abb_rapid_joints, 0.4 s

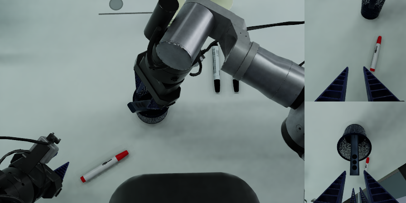R joints -73 -31 55 -79 -83 83 28, 366 14 159, -11 24 -97, -85 -52 -3, 41. L joints 29 50 -5 -138 47 49 107, 241 214 99, 47 -42 -78, -66 -75 0, 34. Camera 114 6 1129, 24 -1 -97, -3 -100 0
T_ROB_R: MoveAbsJ [-73.5,-30.9,55.5,-79.4,-83.0,83.3,27.5], vmax, fine, tool0;
T_ROB_R: g_MoveTo 41.1;
T_ROB_L: MoveAbsJ [28.7,50.1,-4.7,-138.2,47.0,49.1,106.7], vmax, fine, tool0;
T_ROB_L: g_MoveTo 34.5;

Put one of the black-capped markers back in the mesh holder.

T_ROB_R: MoveAbsJ [-67.2,-48.2,62.1,-111.1,-60.7,76.3,21.4], vmax, fine, tool0;
T_ROB_R: g_MoveTo 33.9;
T_ROB_L: g_MoveTo 35.6;
